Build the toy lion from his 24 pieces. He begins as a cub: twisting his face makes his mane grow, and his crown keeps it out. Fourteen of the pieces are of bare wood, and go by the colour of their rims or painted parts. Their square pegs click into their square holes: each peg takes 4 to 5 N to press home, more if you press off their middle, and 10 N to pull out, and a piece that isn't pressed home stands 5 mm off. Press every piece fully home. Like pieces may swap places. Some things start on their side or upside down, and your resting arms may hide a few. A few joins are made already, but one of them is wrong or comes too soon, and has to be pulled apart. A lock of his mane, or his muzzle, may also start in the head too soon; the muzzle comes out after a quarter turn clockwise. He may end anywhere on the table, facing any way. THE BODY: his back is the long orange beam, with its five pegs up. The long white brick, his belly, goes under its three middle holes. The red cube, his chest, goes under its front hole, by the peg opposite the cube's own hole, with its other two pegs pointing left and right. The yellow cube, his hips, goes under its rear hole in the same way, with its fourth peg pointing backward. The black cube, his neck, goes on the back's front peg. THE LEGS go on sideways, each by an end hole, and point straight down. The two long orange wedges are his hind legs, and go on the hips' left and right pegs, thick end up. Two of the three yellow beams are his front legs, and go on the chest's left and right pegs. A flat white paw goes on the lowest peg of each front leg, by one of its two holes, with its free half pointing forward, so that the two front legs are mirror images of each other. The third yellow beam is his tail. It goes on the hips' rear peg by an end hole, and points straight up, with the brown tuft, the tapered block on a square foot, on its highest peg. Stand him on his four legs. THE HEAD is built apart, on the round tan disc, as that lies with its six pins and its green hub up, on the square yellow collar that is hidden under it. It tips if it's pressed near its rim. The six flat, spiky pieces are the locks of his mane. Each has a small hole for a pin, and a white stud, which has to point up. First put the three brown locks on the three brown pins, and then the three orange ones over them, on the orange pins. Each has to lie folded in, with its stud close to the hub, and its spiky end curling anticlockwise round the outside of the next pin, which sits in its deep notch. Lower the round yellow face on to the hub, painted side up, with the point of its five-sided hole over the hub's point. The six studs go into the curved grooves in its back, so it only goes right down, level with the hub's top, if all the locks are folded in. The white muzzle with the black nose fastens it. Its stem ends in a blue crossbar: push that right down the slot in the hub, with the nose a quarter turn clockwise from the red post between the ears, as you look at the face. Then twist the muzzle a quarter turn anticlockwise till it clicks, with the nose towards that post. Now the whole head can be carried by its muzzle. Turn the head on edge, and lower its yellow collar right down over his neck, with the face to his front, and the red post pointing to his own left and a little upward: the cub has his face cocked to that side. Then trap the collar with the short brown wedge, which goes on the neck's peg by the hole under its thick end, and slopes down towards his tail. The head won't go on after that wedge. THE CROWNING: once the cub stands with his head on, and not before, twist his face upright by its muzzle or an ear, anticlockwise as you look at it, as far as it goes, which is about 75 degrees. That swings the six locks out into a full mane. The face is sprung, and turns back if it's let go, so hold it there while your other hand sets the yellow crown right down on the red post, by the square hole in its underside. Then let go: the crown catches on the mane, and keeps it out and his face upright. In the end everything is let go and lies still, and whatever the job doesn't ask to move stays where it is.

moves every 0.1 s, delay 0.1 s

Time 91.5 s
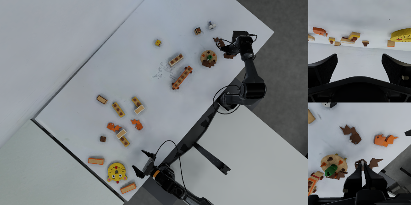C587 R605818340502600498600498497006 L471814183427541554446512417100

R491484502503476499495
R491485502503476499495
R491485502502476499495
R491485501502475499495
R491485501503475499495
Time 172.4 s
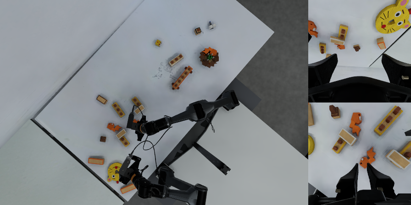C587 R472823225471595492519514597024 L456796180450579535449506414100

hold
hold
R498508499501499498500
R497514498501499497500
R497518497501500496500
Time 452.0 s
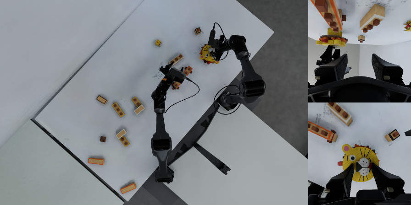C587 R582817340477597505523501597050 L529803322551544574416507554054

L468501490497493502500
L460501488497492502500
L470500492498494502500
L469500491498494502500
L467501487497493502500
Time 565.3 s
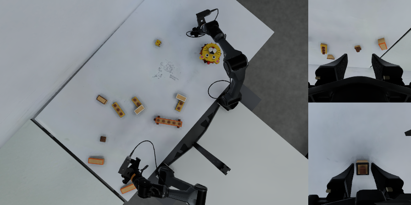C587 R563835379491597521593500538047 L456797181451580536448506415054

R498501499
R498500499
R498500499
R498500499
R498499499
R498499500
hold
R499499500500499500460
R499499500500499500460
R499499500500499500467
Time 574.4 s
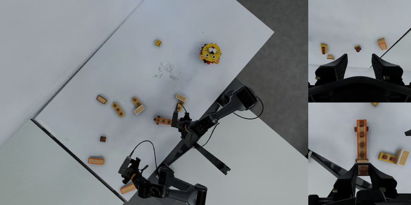C587 R534819232478598503518501598031 L456797181451580536448506415054

R500503500
R500502501
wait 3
R500501501
R500502501
R500502501
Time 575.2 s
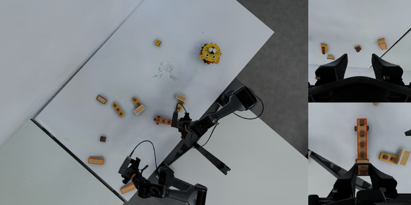C587 R534820232478598503517501598031 L456797181451580536448506415054

R500503501
R499503500
R499503500
R499502501
R500502501
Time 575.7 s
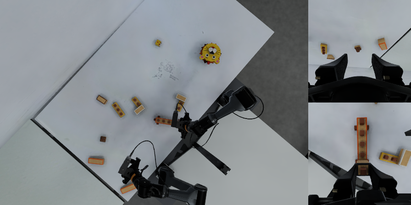C587 R534821232478598503517501598031 L456797181451580536448506415054

R500503501
R499503500
R499503501
R499503502
R500503503501501499490
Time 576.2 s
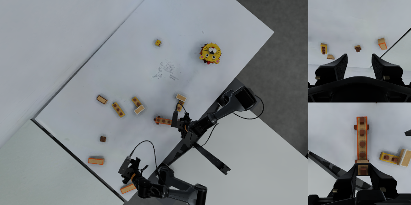C587 R534822232478598503517501599031 L456797181451580536448506415054

R502504502
R502503502
R502503502
R502503502
R502503502
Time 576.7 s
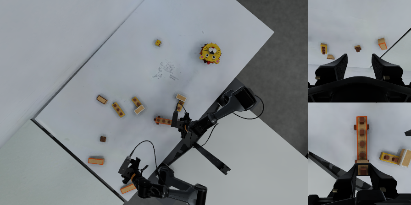C587 R534822232478598503518501598031 L456797181451580536448506415054

R501503503
R501503503
R502503503
R502503502
R502503502
R502502502
R501503503
R501503503
R502503503
R502502502
R502503502
R502503503
R502503503
R502503503
R502503502
R502502502
R501502502
R501502503
R502502503
R502502502
R502502502
R504506503501501497490
R506510505502502496490
R507512505502501495490
R509515505503501494490
R510516505503501494490
R510517505503502494490
R511517506503502494490
R513519507504502492490
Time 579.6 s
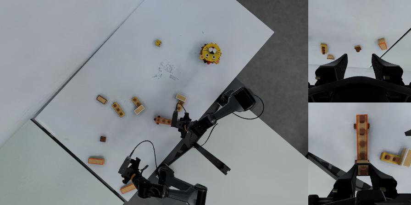C587 R534823232479598503518501598031 L456797181451580536448506415054

R515521508504502491490
R515521509504502491490
R515521508504502492490
R514520507504502492490
R513519507504502492490
R513519507504502492490
R513519507503502492490
R513520507503502492490
R513520507504502492490
R513519508504502492490
R513519508504502492490
R513520507503502492490
R513519507503502492490
R513519507504502492490
R513519508504502492490
R509514504502501495490
R505508501501500497490
R500502500500500500490
R497496499499499502490
R498497499
R498498499
R498498499
R498498499
R498498499
R498498499
R498498499
R499498499
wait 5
R499499500500500501518 L490496510499503497500
R499499500500500501518 L480492520498506495500
R499499500500500501515 L481491519498505496500
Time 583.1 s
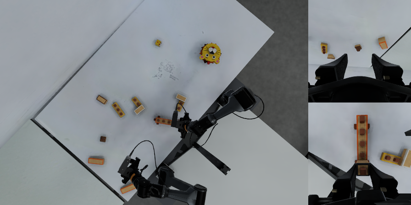C587 R534823231478597502517501598039 L454796182452580536446506416054

R503489502 L481495523498505495500
R507480503501501498500 L480499527497506493500
R508476504 L480498529497506494500
R506474509501502497500 L481501532497506494500
R504474514500503497500 L482504535496506494500
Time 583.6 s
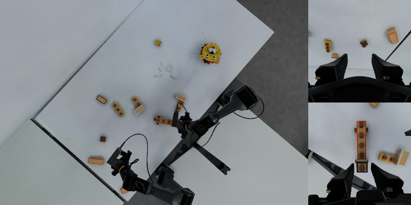C587 R534817232476597503518502598047 L445794193462584538440508421054

R502476517499503498500 L482505535496506494500
R501482527499505497500 L484507537496506495500
R500487535498506497500 L486509538496506495500
R499491538498506497500 L488510537496506495500
R500492540498506498500 L491512538496506496500
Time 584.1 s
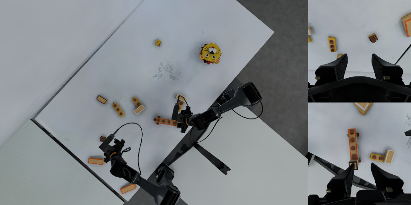C587 R533810242477597502524504597047 L437797209471588537433509426054

R502494541498506498500 L493514539495506496500
R504496540498506498500 L494514538495505497500
R507497540498506498500 L496515538496505497500
R509497541498506499500 L498517538496504497500
R509496540498506499500 L500517537496505497500
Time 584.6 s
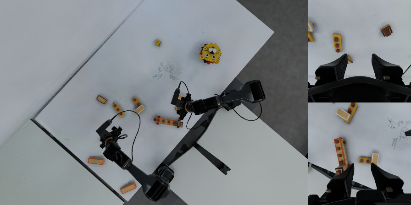C587 R532806259477597502533507594047 L434803225478591535428509431054

R511495539498506500500 L502518537495505498500
R512495538498506501500 L504519537495505498500
R513495537498506501500 L505519536495504498500
R515495537498507502500 L507521535496504498500
R517494536498507503500 L508521534496504499500
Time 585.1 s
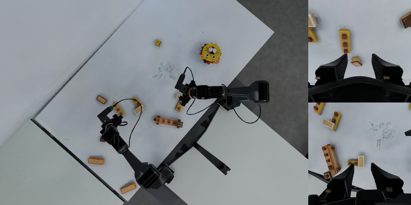C587 R535804277474597503543509590047 L434811241484594531423508436054

R518494535498506503500 L509521532496504499500
R519494534499506504500 L508522529496503500500
R521494533500507504500 L508523525497503500500
R522494531501507504500 L507523522497502500500
R524493530502507504500 L503514515
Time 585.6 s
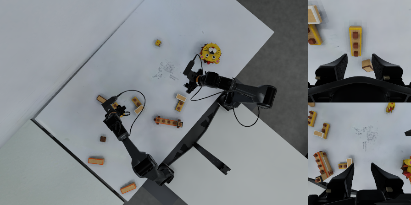C587 R542801294469595506553511584047 L438821253487595527420507440054

R525492530502507505500 L501506509
R526492528502507505500 L499500505
R528492527503508505500 L499498504
R529492525505508504500 L499498504
R529492524505508504500 L500499503
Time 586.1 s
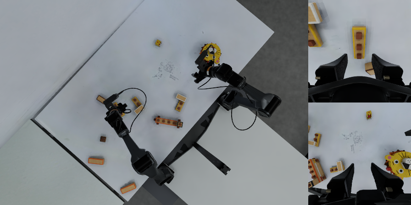C587 R554798308464592516562511578047 L438823255488596526420506440054

R531492522506508504500 L500499503
R532491521507508504500 L500499503
R531491518508508504500 L500499503
R519494510505505503500 L500499503
R516496507504504502500 L500499503
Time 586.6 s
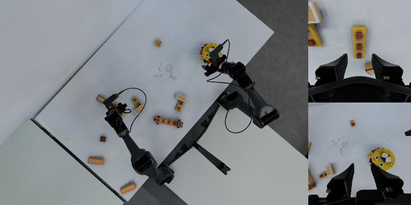C587 R567794319463588531572506569047 L438823255488596526420506440054

R516498507504504501500 L500499503
R517498507505504501500 L500500502
R514498505504504501500
R510498504503503502500
R506501502502502502500
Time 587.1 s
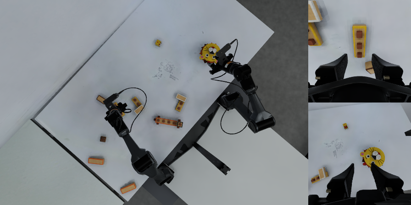C587 R574793322465585539576501565047 L438823256487595527420506440054

R503504501
R502506500501500501500
R502507500
R502507500501501501500
R501505500
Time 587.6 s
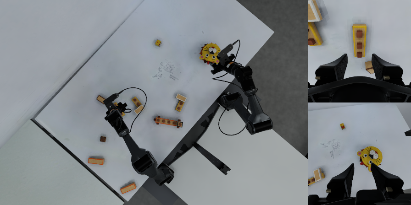C587 R577795323466584542578500563047 L438823256487595527420506440054

R499502500
hold
R498500499
R498500499
R498500499
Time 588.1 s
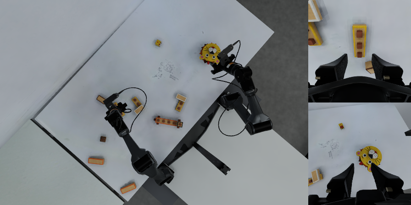C587 R578796324466583544578499562047 L438823256487595527420506440054

R497500499
R497500498
R497500498
R497500498
R497500498
R497500498
R498500498
R498500499
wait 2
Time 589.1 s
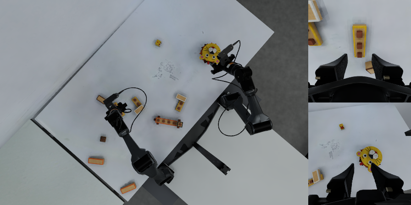C587 R577796324465583544578500562047 L438823256487595527420506440054

hold
L500503501
L500506501
L499508501
L499509501
L499508501
L499508501
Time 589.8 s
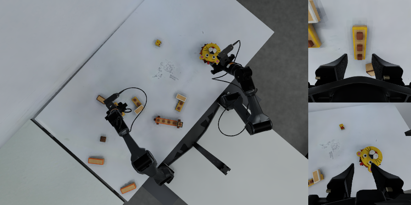C587 R577796324465583543578500562047 L438826256487596527420506440054

L499508501
L499508501
L499509501
L498509501
L498509501
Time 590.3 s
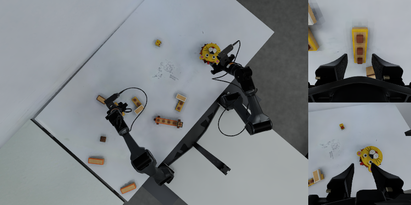C587 R577796323465583543578500562047 L438829256487596527420506440054

L499506500
L498505500
L498506500
L498506501
L498507500
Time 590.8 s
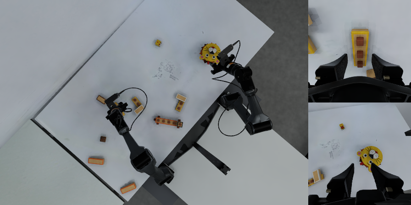C587 R577796323465583543578500562047 L438832257487595527420506440054

L498507500
L498506500
L498506500
L498506501
L498504500
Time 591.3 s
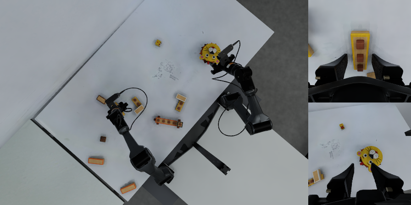C587 R577796323465583543578500562047 L438835257487595527420506440054

L498502500
hold
hold
L498499499
L498499499
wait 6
L499498500
L499497501
L499496501
L499495501
L499495501501500500460
L499496501501500500460
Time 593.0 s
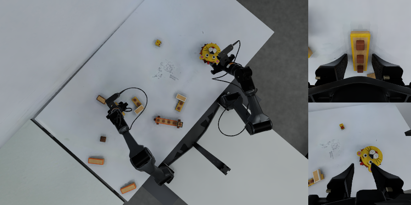C587 R577796323465583543578500562047 L437836257487595527420506440040

L500496500500500500460
L500496500500500500469
L500496500500500500469
L499496500500500500469
L500496500
L500496500
L500496500
L500496500
L500496500
L500496500
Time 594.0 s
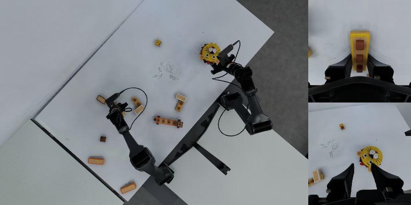C587 R577796323465583543578500562047 L437836257487595527420506440031

L499497501
L499497501
L500498501
hold
hold
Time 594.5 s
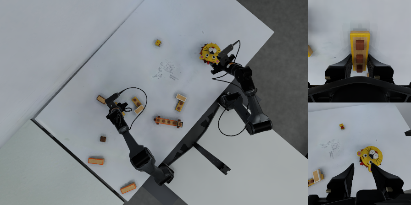C587 R577796323465583543578500562047 L437835257487596527420506440031

L503486502
L506473503
L517462509500499500490
L529459514500498499490
L539467517499497498490
L542475517499496498490
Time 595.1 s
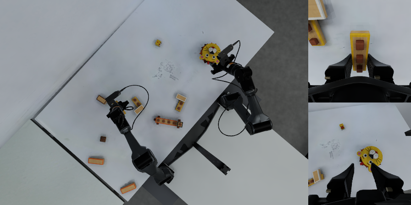C587 R577796323465583543578500562047 L442824260487596526421506439031

L537483514499496498490
L538490512499495499490
L540495512499495499490
L540498512499495499490
L542501511499495499490
